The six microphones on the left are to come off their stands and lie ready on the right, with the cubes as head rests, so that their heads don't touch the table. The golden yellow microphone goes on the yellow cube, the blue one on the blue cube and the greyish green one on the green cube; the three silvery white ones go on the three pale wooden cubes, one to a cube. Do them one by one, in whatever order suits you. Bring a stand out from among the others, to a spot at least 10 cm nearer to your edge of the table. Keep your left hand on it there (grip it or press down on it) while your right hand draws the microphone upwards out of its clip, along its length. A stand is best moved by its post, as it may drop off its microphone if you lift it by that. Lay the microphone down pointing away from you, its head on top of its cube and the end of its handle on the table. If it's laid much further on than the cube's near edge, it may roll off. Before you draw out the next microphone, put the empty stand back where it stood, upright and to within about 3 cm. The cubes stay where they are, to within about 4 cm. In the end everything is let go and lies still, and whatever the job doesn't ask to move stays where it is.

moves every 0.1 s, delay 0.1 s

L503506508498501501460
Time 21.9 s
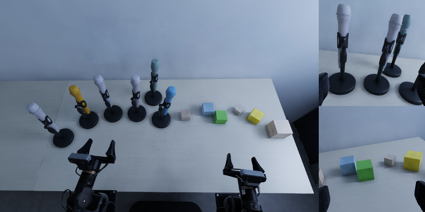C560 R583691294511520597599508487100 L436677308515513598598484487100

L506512515495501503460
L510519525493502505462
L513523530492502505482
L512519527494502504493
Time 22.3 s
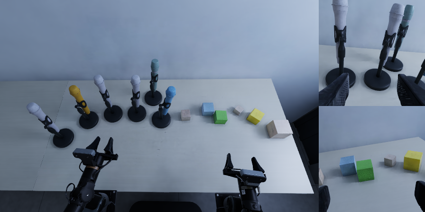C560 R583691294511520597599508487100 L439683314515523596598488487049

L513518528495502504500
L514518531495503504500
L516521534495503504500
L513513525498503502500
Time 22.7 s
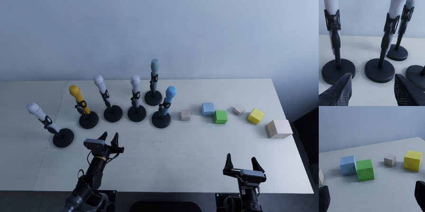C560 R583691294511520597599508487100 L443692323516532593599493486049

L512514525498503502500
L512518527497503503500
L513521533497504503500
L510516525498503502500
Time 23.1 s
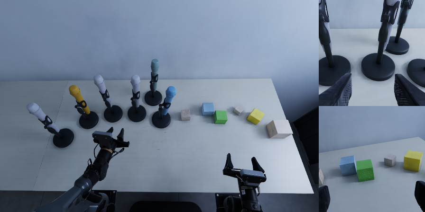C560 R583691294511520597599508487100 L447700331517539591598496483049

L509516525498503501500
L509520527498503502500
L510526532497504502500
L508518525499503502500
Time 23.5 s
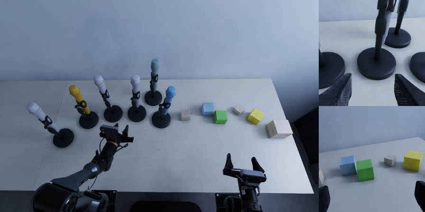C560 R583691294511520597599508487100 L450708339519543588598498480049

L507519525499503501500
L507522527498504501500
L507527530497504501500
L507520523498504501500
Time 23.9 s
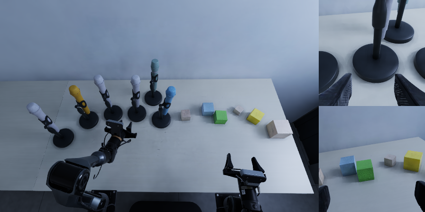C560 R583691294511520597599508487100 L453716347522547586597500476049

L506517520499503501500
L505516519499502501500
L504516519499502500500
L503514517500502500500
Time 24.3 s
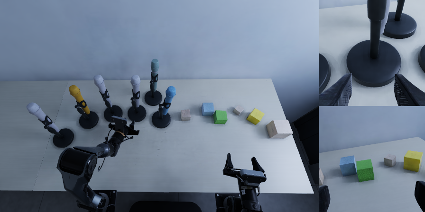C560 R583691294511520597599508487100 L455722352523550584596501473049

L502510514
L502508511500502500500
L502506510
L502506509
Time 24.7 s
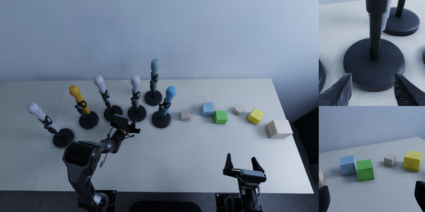C560 R583691294511520597599508487100 L456726356525550583596501471049

L502507508
L501507508500501500500
L501506508
L501503506
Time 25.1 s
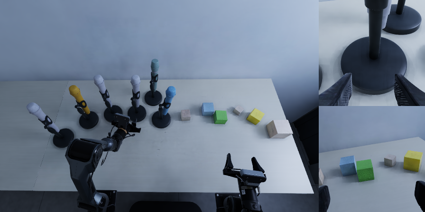C560 R583691294511520597599508487100 L456728358525551582595501470049

L501501504
L501499504
L501499504
L500499503
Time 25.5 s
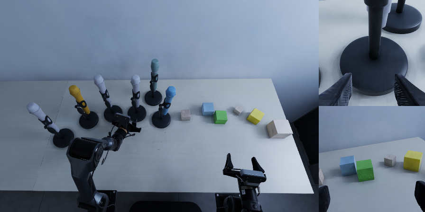C560 R583691294511520597599508487100 L456729358525551582595501470049

L500499502
L500499502
L500499502
L500499502
L500499502
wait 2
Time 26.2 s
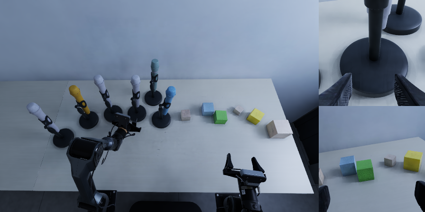C560 R583691294511520597599508487100 L456728358525551582595501470049

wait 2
L502503508
L505505514499500500500
L508507522
L509509525
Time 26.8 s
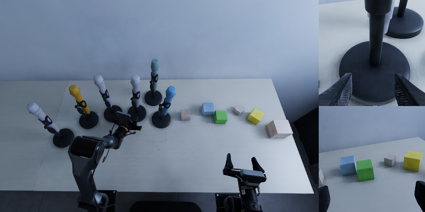C560 R583691294511520597599508487100 L457729363526550583595501470049

L509510526
L510509525
L509507520
L508505516
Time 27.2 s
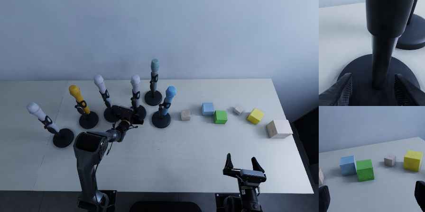C560 R583691294511520597599508487100 L460731372525550583595501470049

R494497504500497501462 L506504508497501500460
R488493508500493502462 L505504502497501500460
R478487515500488502475 L505491502501501499466
R470480520500484503494 L505478506504500499486
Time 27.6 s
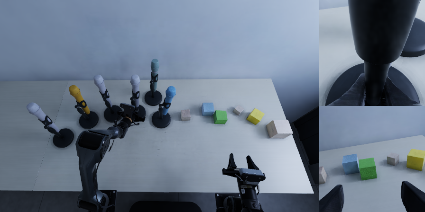C560 R581692296505523597599510493063 L461731375526550582595500470016

R477481516502488502500 L504479505504500499486
R474483517502488503500 L504469507506500499486
R469485518502487503500 L505457510509501498490
R465485520502485504500 L506449512511501497490
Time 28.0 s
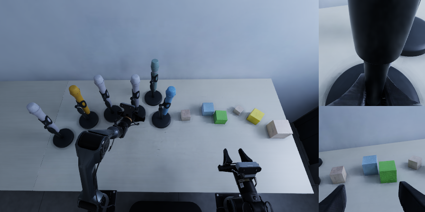C560 R572688302489524596599513509062 L461731374525552581595501470016

R462484520503486504500 L512447501512502497490
R460485520504486505500 L517448490512502497490
R458486519504486505500 L519452479510503497490
R469488514503490504500 L517461484509503497490
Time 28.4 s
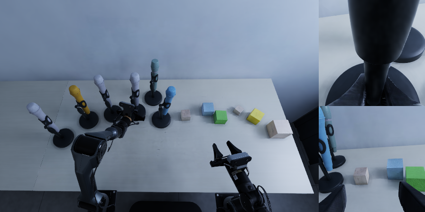C560 R559685309472522593595516525062 L463723370527550582595500469016

R469488513503491504500 L516467483509503497490
R464490513503490503500 L516470482509502497490
R457490515503488504500 L518472477509502497490
R467490512504491504500 L516471484510502497490
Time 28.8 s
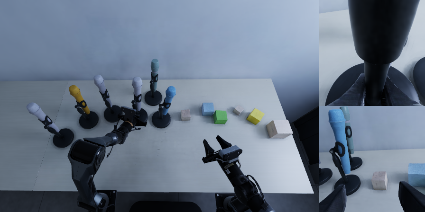C560 R549684313461520590592518536062 L467723361529551581594500466016

R466491511503492504500 L515472485510502497490
R461492510503491504500 L515472484510502497490
R455492512504490504500 L516473480510502497490
R467492510504493503500 L514473486509502497490
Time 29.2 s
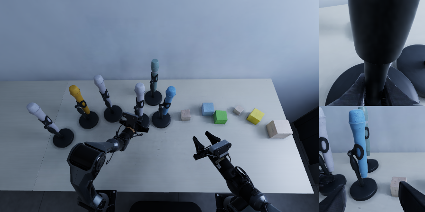C560 R537683317452517586587520545062 L470722353531551580593500464016

R467492509504493504500 L514475485509502497490
R462494509503492504500 L515476481509503496490
R455494510503490504500 L517477475509503496490
R465494507503492503500 L515477482509502497490
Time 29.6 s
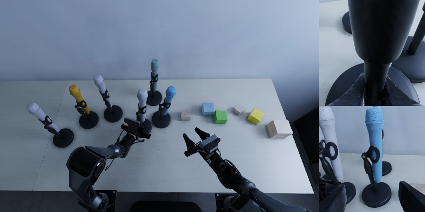C560 R526683321445515582583522552062 L473723344534551579592499461016

R464495506504492504500 L514481485509502497490
R461496506504492504500 L513484485509502496490
R454496508504491505500 L514487482508502496490
R465495505503493504500 L512487487508501496490
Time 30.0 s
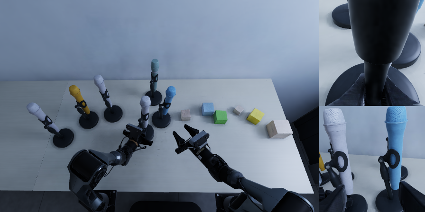C560 R515683324438511578578523559062 L476724337536550579591500458016

R465496505503493504500 L508493494507500497490
R465497504503493503500 L504497499506500497490
R464497504504493503500 L503500500505500497490
R474497502503494503500 L503496501505500497490
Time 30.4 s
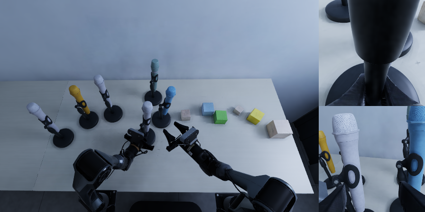C560 R504683326433508574573524564062 L477727334536551578591500458016

R478497502503495503500 L503496501504500497490
R479497502502496503500 L503496501504500498490
R479497501502496502500 L503498500503500498490
R484497500502496502500 L503495500504500498490
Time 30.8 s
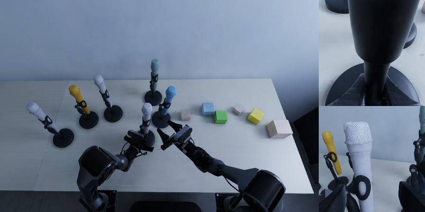C560 R499684328430505571570524567062 L476731333535553577591500459016

R490497500502497502500 L503495500504501498490
R493497499 L502498499503501499490
R495496499 L501500498502500499490
R496496499 L500502497500500500490
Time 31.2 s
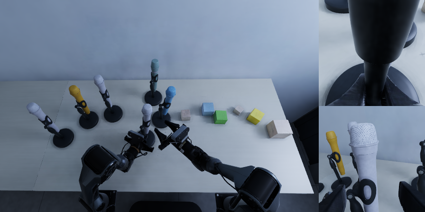C560 R497684328429504570569524569062 L476731333536551578591500459016

R497497500 L499505496
R497497500 L500505496
R496497499 L500505495
R496497499 L499505495
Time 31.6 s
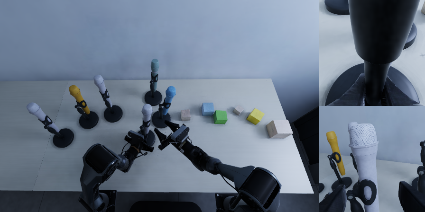C560 R497684328428504570569524569062 L477731333536550579591500459016

R496497499 L499505495
R497497500 L499505495
R497497500 L499505495
R497497500 L499505495
R496497500 L499505495
R496497499 L499505495
R496497499 L499505495
R497497500 L499505495
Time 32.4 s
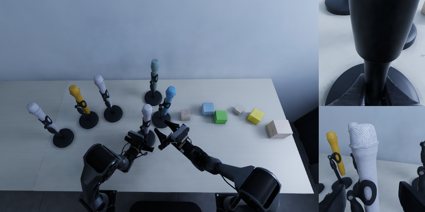C560 R497683328428504570568524569062 L477731333536549579591500459016

R497497500 L499504495
R497497500 L500504496
R496497499 L500505496
R496498499 L500505496
R497498499 L500505496
R498498499 L499505495
R498498500 L500504496
R498498500 L500504496
R497498499 L500504496
R497498499 L499504496
R498498500 L500504496
R498498500 L500504496
R498498500 L500504496
R498498499 L500504496
R498498500 L500504497
R498498500 L499504497
R498498500 L499504497
R492498504 L499504496
R486498508502499500500 L499504497
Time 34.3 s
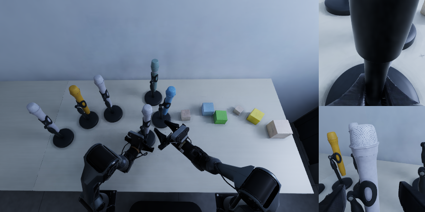C560 R496683328428503570568524569062 L477731333536549579591500459016

R480499514502498500500 L499504497
R475500517502498499500 L499503497
R473502519502498499500 L499504497
R473503520 L499504497
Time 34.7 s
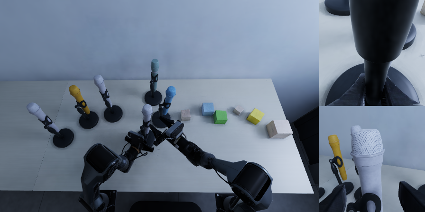C560 R489682334427501568567523571062 L477731333536549579591500459016

R475504520 L499503497
R477504518500499498500 L499504497
R482504514 L499504497
R485504511 L499503497
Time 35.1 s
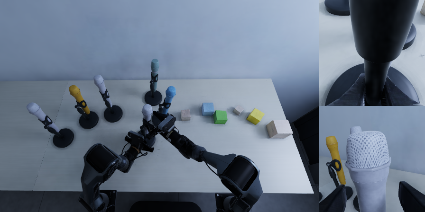C560 R482683340426501568566522572062 L477731333536549579591500459016

R491504506500499499460 L499503497
R495503503499499499460 L499503497
R498503500499499499460 L499503497
R499502501500500499462 L499503498
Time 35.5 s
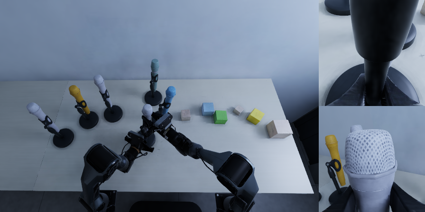C560 R480683342426501567566521572038 L477731333536549579591500459016

R499502501500500499462 L500503498
R499502501500500499462 L499503498
R500495502 L499503497
R501488502 L499503497
R502477504 L499503498
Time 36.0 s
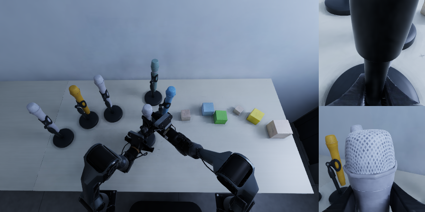C560 R480683342426502567566521572038 L477731333536549579591500459016

R504466506 L499503498
R505453507 L499503498
R507440509503501503490 L499503498
R508434510504501506490 L498504498498500502490
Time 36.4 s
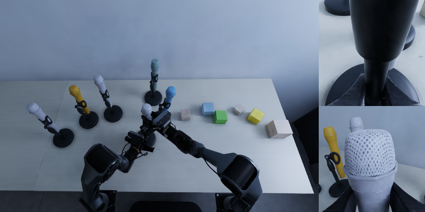C560 R479683342425513565566520572038 L477731333537548579591498459016

R510421512507502509490 L497504498498501503490
R510422512509502512490 L496505498498501504490
R510424512510503514490 L496506498498501504490
R510427511511503516490 L495507497498501505490
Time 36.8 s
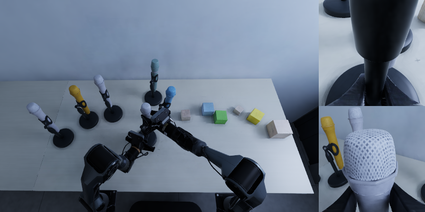C560 R480678343426518565567519572038 L478731333537548579591497459016

R510425510510502514490 L495505498499501504490
R507443507506501508490 L495505498498501504490
R507444507503501505490 L495504498498500503490
R508442506503501503490 L496504498498500503490
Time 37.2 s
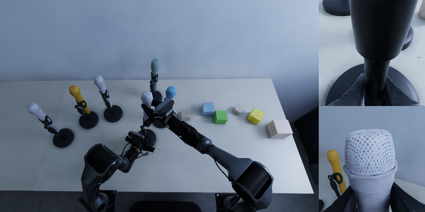C560 R482660347426506567567521572038 L478731333537549579591498458016

R508451504502501503490 L496504498498500503490
R518466505499505501490 L495504498498500502490
R529481506496508499490 L495504498
R538497508492511496490 L496503498
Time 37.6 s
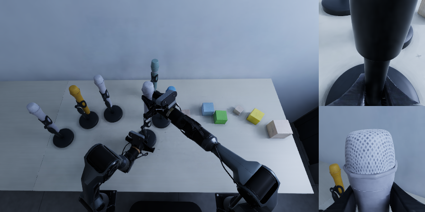C560 R486649348428506570569521569038 L478731333537549579591499458016

R543507509490513496490 L496503498
R537512507490511496490 L496503498
R537517507490511495490 L498495500500499500490
R538519508489511495490 L500487503502499499490
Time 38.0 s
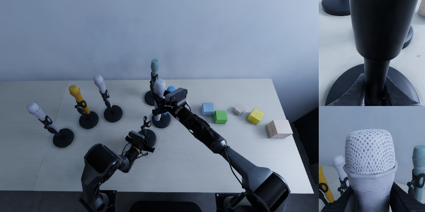C560 R497653351438517577578525557038 L478731333537549579591499458016

R539520507489511495490 L500480505503499498490
R540521507489511496490 L499471510505499498490
R540521507489511495490 L497462515506499498490
R541521507489511495490 L497453521509499498490
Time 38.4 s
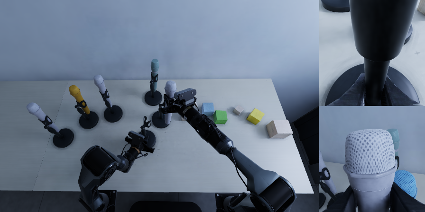C560 R510660353449531580586527544038 L477730331536553576591498458016

R541522507488510496490 L493453534511498498490
R541522506488510496490 L490456544512498498490
R540522505488509496490 L487458551512498497490
R529514502492507497490 L491462541511499497490
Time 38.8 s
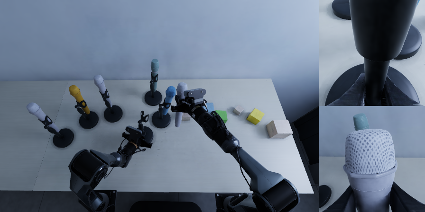C560 R523668356460544581591529529038 L473725339533553578592499461016

R529514502492506496490 L491464541511498497490
R532516504492507496490 L490466543511498498490
R538519505490508496490 L487466549511497498490
R530515503492506497490 L489469542511498498490
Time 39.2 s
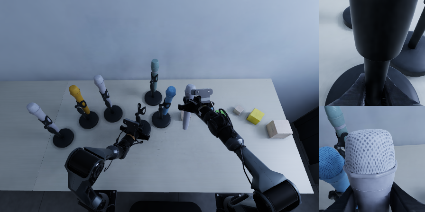C560 R533674357469553579594527519038 L469723349532553579593500463016

R529517503491506497490 L487470542511498498490
R531520504490506497490 L485471544510498498490
R537524506489508496490 L482469550511497498490
R528518504491506497490 L486469542511497498490
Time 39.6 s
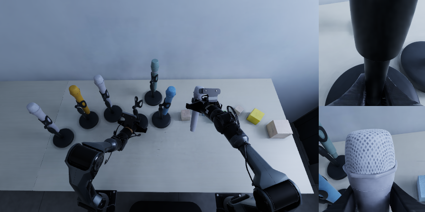C560 R544680358477562575596526509038 L465723358530553580594499466016

R528516504492505497490 L487469541511498498490
R531516506491505497490 L486470541511498498490
R537518507490507497490 L483471545511498499490
R527514505492505498490 L486470538511498499490
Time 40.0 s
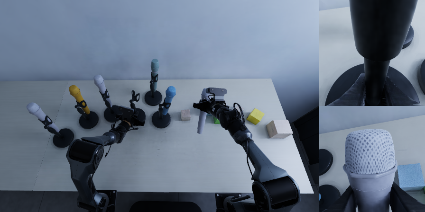C560 R554687359484571569597523499038 L461724367528552581595499468016

R527515504492505498490 L490474532511499499490
R530516505491505497490 L492479527510500499490
R536519506490506497490 L493483526510500499490
R528515504492505498490 L494479524511500499490
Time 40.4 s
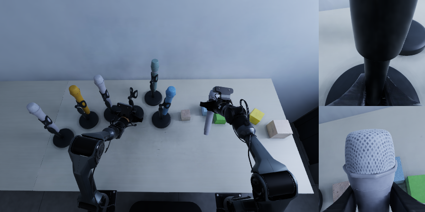C560 R564693360491578562598520490038 L458728371526554580595499469016

R528515504492504498490 L495477521511500499490
R530516504492505498490 L497475518511500499490
R536519505490505498490 L498477517511500499490
R528515503492504498490 L498476516510500499490
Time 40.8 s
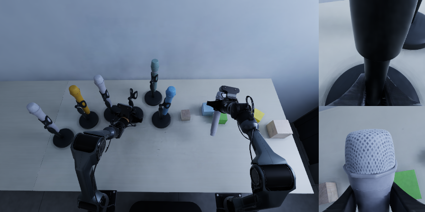C560 R575699361496583555597516483038 L458731372526554580595499469016

R528516502492504498490 L497481515509500499490
R531517503491505498490 L496486513507500500490
R536519504490505498490 L496490511506500500490
R530515502492504498490 L496491510505500501490
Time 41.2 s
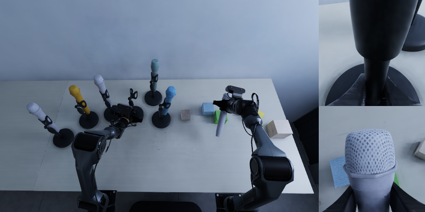C560 R584705362500588547596514475038 L458731373527553581595499469016

R530515501492503497490 L495495508504499501490
R532517501491504497490 L495499506502499502490
R536519502490504497490 L494503505
R530515500492503497490 L494503504
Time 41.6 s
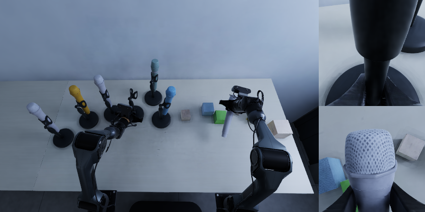C560 R595711363504592539595509469038 L458731373527551581595499469016

R527513499493503498490 L494503504
R523511500494502498490 L494502503
R522511500494502498490 L493502503
R520510499494502498490 L493502503
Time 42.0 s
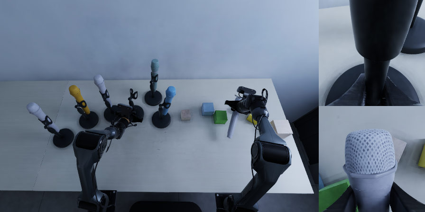C560 R603716363507594532593506464038 L458731374527550582595500469016

R517507499495502498490 L493502503
R513505499496501499490 L494502503
R511504499497501499490 L494502503
R510503498497501499490 L494502502
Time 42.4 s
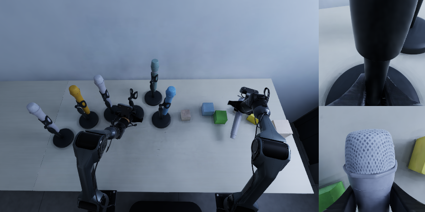C560 R607719363508596528593503462038 L458731374527550582595500469016

R510503498497501499490 L494502502
R509503498497501499490 L494502502
R509503498497501500490 L494502502
R507501498 L495502502
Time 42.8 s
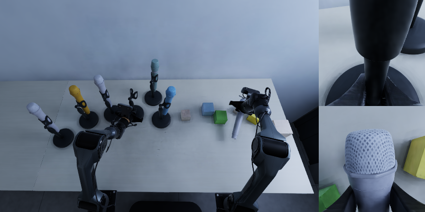C560 R610720363509596526592502461038 L458731374527550582595500469016

R505500498 L495502502
R502499498 L495502501
R501498498 L495502501
R501498498 L495502501
